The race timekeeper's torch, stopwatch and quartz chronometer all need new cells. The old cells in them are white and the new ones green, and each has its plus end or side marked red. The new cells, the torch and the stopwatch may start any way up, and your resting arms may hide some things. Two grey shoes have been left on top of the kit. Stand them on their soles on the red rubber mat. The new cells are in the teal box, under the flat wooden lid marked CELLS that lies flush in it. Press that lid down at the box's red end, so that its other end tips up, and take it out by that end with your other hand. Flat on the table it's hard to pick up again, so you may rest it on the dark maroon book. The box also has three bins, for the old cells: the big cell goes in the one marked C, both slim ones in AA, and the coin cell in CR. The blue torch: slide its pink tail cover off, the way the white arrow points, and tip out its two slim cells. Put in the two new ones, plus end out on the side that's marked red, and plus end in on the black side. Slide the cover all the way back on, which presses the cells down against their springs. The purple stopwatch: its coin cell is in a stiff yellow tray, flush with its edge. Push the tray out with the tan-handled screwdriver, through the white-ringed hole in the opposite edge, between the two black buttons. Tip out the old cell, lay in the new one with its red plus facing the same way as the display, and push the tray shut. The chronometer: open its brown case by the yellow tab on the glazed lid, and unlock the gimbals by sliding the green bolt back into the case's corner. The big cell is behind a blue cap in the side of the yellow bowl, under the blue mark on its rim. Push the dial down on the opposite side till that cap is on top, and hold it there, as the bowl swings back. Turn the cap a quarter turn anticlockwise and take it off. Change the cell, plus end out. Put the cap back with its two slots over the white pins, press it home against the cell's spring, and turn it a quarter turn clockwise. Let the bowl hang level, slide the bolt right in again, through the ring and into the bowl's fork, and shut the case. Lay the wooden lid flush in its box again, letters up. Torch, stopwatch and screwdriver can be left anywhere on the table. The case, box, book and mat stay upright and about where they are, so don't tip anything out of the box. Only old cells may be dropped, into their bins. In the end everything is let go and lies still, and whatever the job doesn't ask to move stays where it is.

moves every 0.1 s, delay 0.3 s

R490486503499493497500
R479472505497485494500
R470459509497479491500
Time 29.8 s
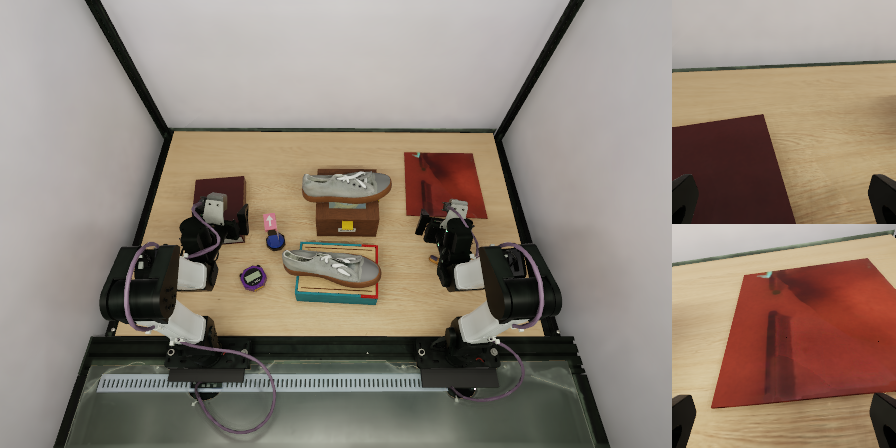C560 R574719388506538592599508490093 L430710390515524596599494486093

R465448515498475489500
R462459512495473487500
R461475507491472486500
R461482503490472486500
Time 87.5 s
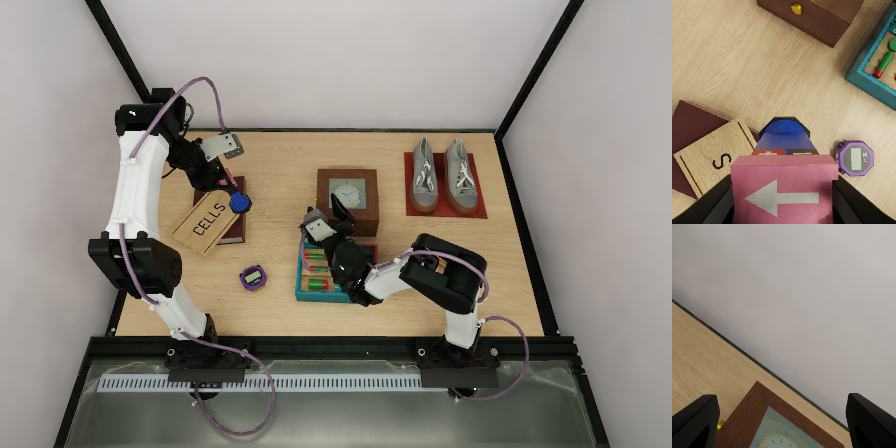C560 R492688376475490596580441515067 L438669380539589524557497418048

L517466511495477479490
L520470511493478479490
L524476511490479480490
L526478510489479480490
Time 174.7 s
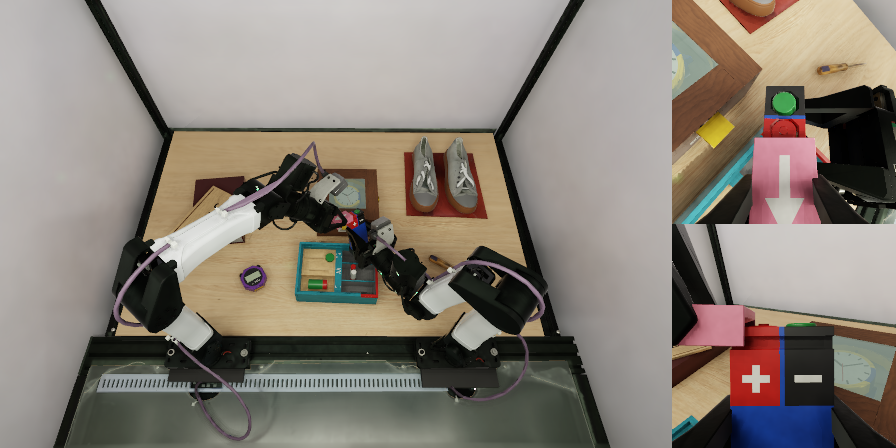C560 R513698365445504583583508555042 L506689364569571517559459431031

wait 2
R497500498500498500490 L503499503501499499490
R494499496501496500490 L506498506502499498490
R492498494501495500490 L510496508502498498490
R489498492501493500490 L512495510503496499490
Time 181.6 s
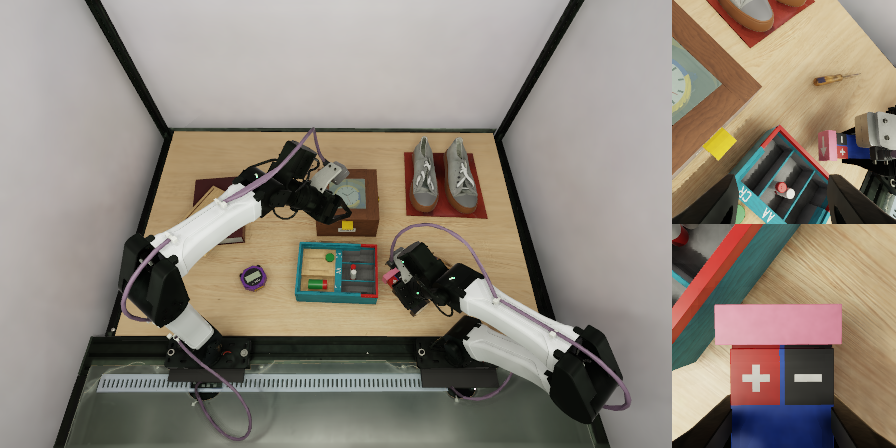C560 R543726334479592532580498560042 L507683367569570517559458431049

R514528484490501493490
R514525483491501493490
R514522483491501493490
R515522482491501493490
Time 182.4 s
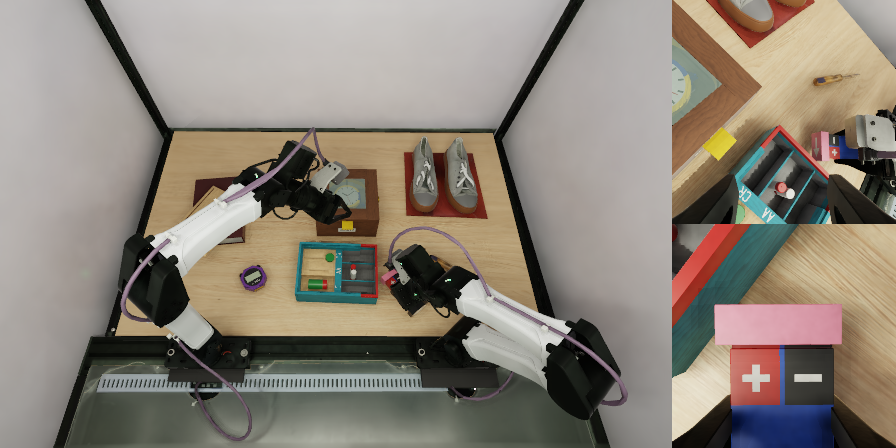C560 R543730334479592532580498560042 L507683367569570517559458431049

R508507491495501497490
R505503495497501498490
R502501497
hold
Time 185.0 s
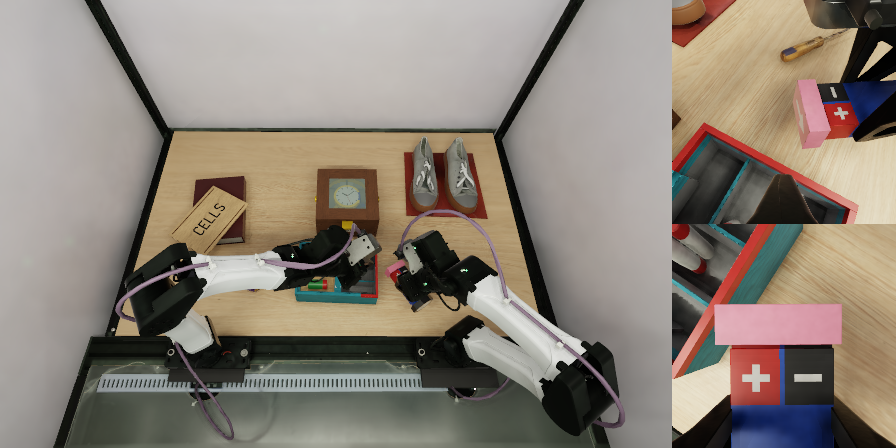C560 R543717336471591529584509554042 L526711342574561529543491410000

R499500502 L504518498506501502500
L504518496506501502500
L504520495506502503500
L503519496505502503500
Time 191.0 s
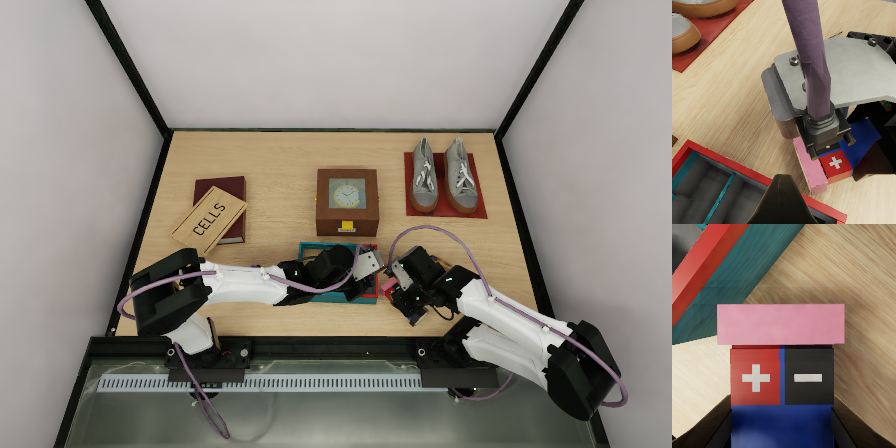C560 R542731328475595519577507564042 L527711338575556535541502409000

R515508508504505492490
R515506507504505492490
R516506506503505492490
R517506506503505491490
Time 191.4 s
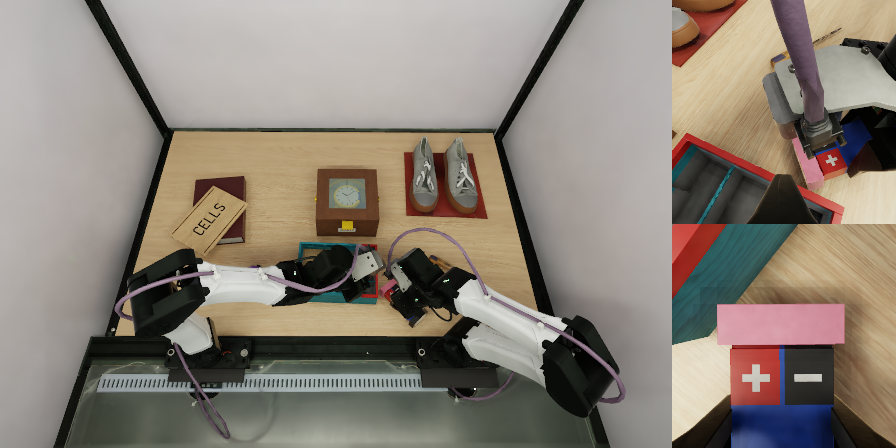C560 R542733328475595520577507564042 L526710338575557535541501409000

R517506506503506491490
R516505506503505492490
R513504504502504493490
R510502503501504495490
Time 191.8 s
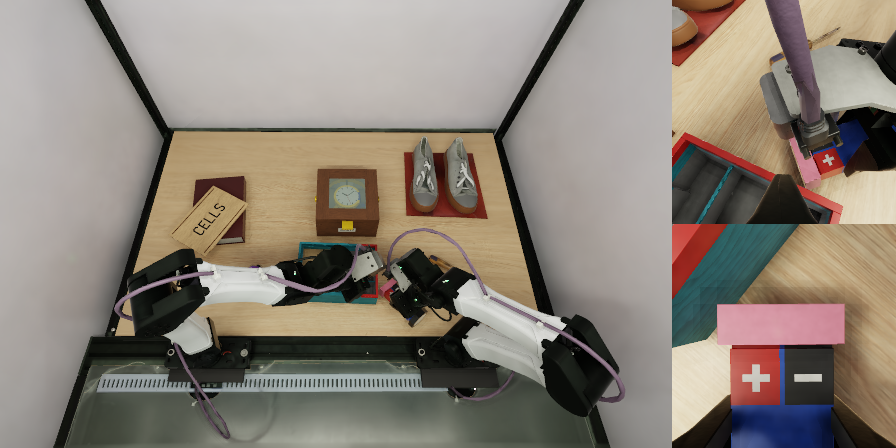C560 R542734329476595521577505564042 L526711337575557534541501409000

R506501501500502497490
R504501500
R502500499
R502500499
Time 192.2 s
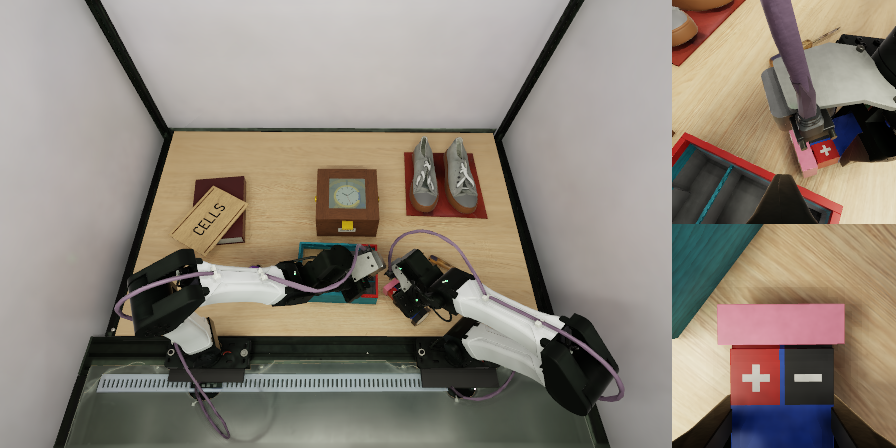C560 R545735330481595524579500562042 L526711337575557534541501409000

hold
hold
hold
R498499500
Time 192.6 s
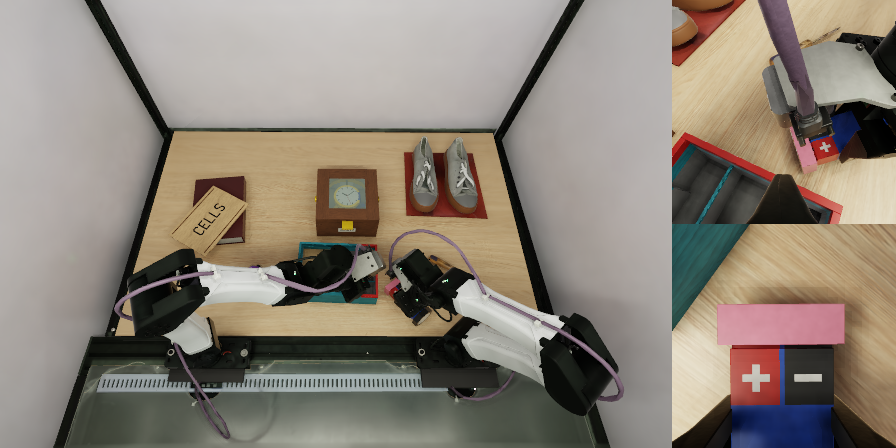C560 R546735330483596523579500561042 L526711337575557534541501409000

R498499500
R498499500
R498499500
R498499500
R498499500
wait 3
R499499501501500500521 L493502505499503507532
R499499501501500500521 L486504510498505514532
R499499501501500500520 L480506513497508521525
L477502518497509523500
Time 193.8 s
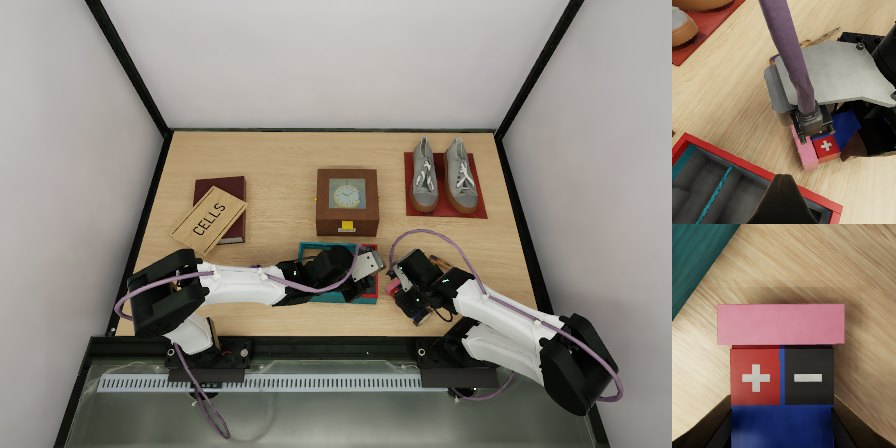C560 R546735330483596523579500561042 L526711337575557534541501409007

R502484499 L477504514496510523500
R505470497501502500500 L476510507495510522500
R507457496501503499500 L477516504495510522500
R509464493500503498500 L480518501495508519500
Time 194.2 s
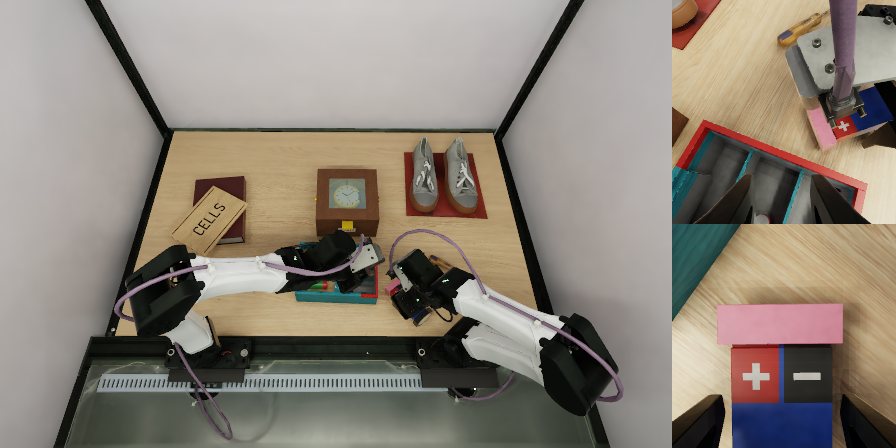C560 R546735330483596523579500561062 L522710343566569529535506407032

R512483490497502495500 L478517505495509521500
R514500489495502493500 L475514509494510523500
R512505491496502494500 L473511513494511525500
R508503495498502496500 L469513513493511527500
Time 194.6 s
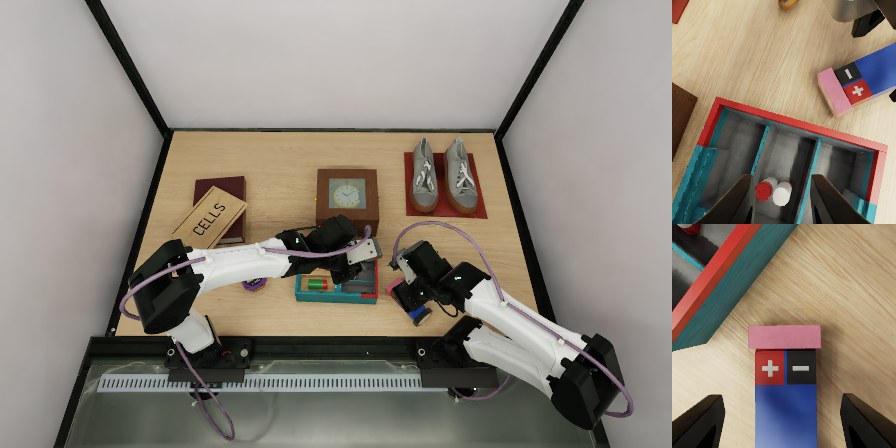C560 R545722330480594527580500560062 L517712345554581522526508404032

R506502497498502497500 L465515509492512529500
R505502498499502497500 L463517507491512531500
R504501498499502497500 L468514503493509524500
R503501499 L468513503494508523500
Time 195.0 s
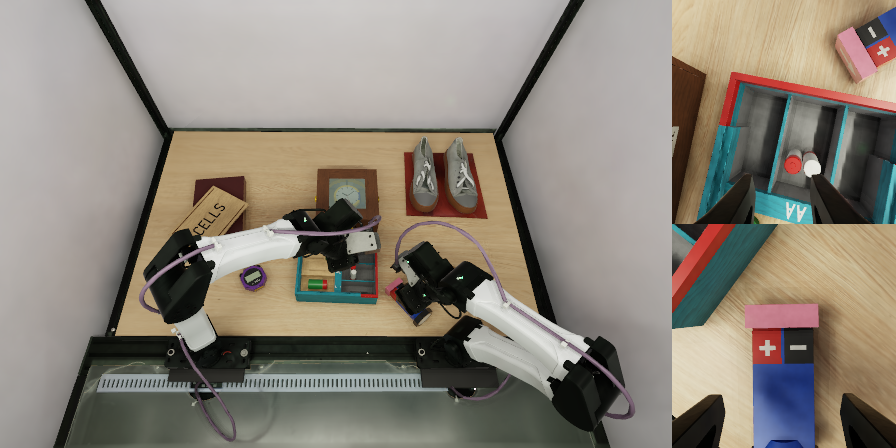C560 R547723329482595525580499560062 L513713350541590516518510402032

L467511502494508522500
L471508506495507521500
L476507506496505517500
L475507503496504516500
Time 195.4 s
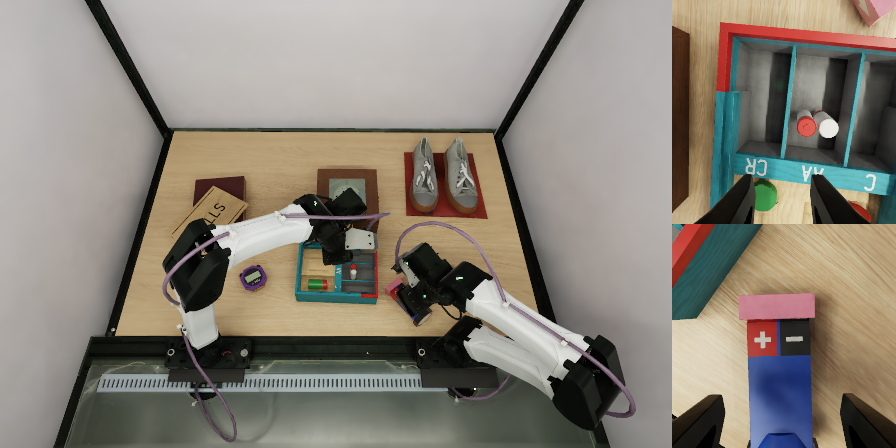C560 R548723328485596525581498559062 L507715352524597509508507401032

L477506502496504515500
L479505504496504514500
L479505505496504514500
L478505505495504515500
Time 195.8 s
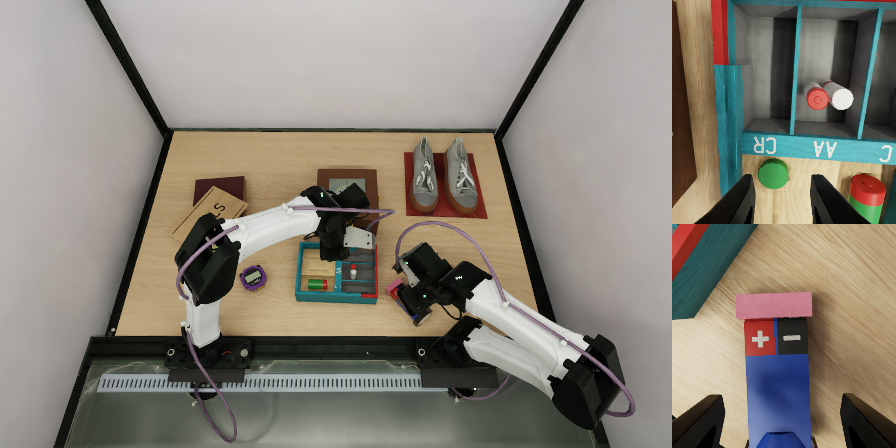C560 R548723328485596525581497559062 L504716354514599507503507400032

L478505504495504514500
L481504502496503512500
L482504499496502510500
L485502498497501508500
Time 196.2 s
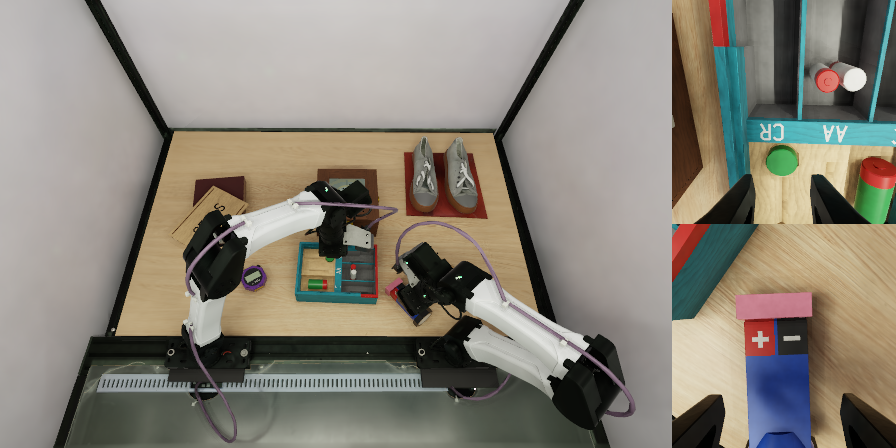C560 R548723328485596525581497559062 L502717356506600506499506400032

L488502499497501506500
L489502499497500506500
L489502499497500505500
L490502500497500505500
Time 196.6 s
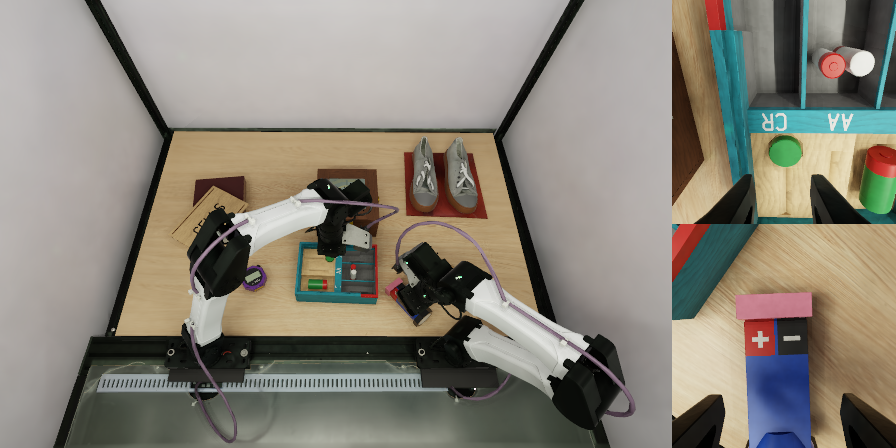C560 R548723328485596525581497559062 L500717356503600505498505400032

L492502499498500504500
L495501499
L498500499
hold
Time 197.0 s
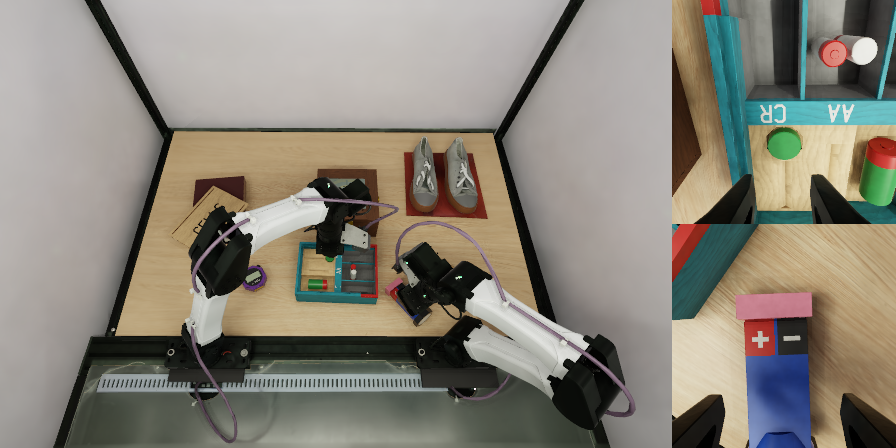C560 R548723328485596525581497559062 L498718356499600503498503400032

hold
hold
hold
hold
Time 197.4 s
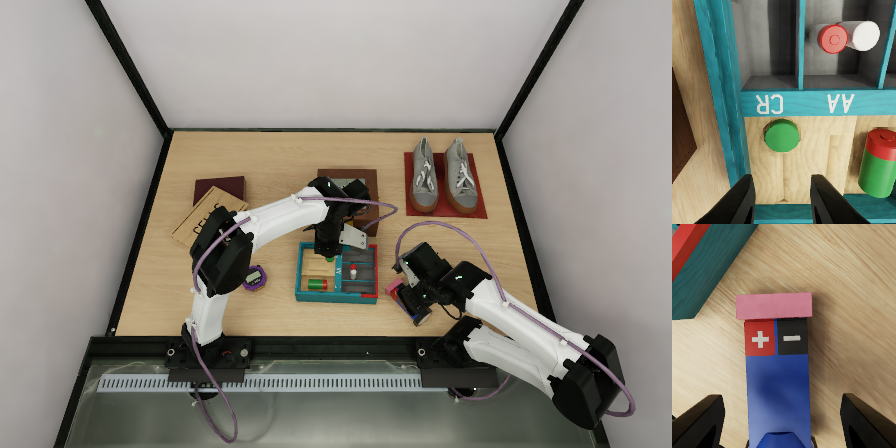C560 R548723328485596525581497559062 L497718356498600502498502400032

L502508501
L503515501
L503520501
L501520500
L500521498
L500519498
L500519498
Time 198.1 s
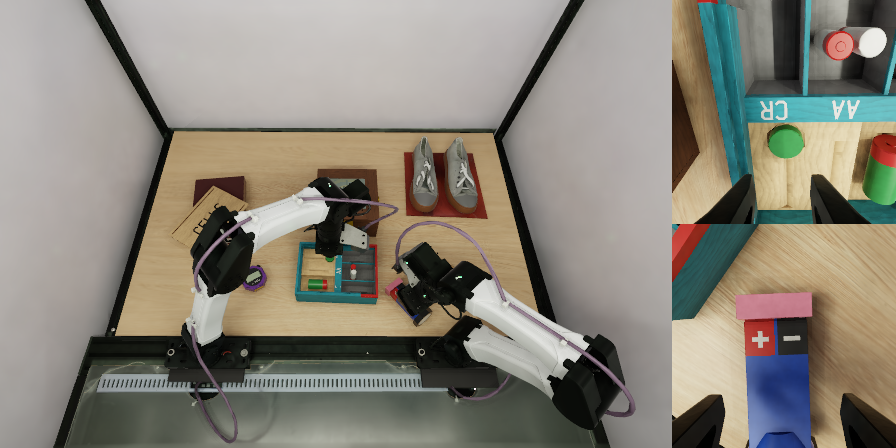C560 R548723328485596525581497559062 L498720357499600503498503400032

L500520498
L500520498
L500520498
L499518497
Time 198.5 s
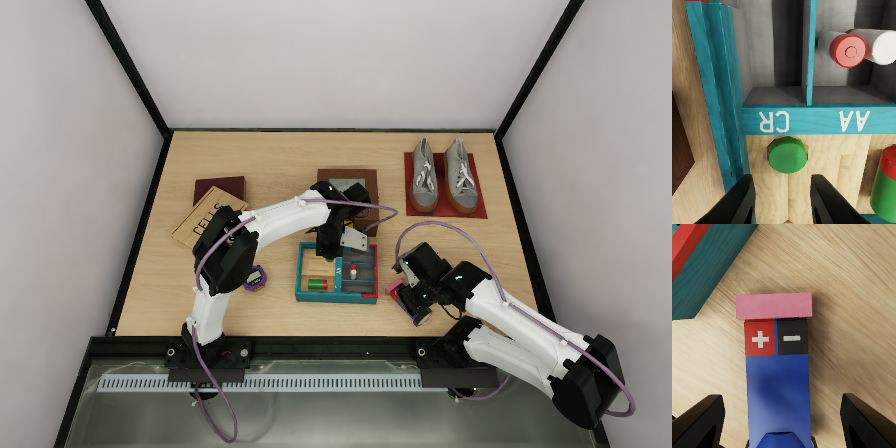C560 R548723328485596525581497559062 L498723357499600503498503400032

L499514497
L499511497
L499510497
L498510496
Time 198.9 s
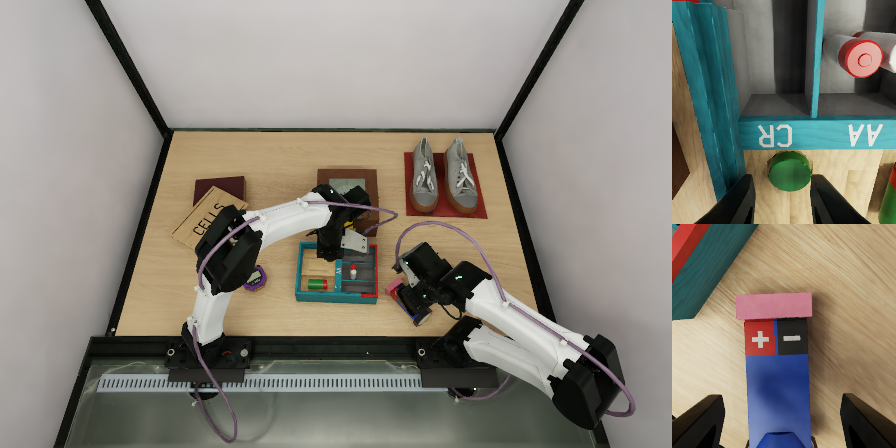C560 R548723328485596525581497559062 L499726357499600503498503400032

L498509496
L498508496
L500505498
L501502499
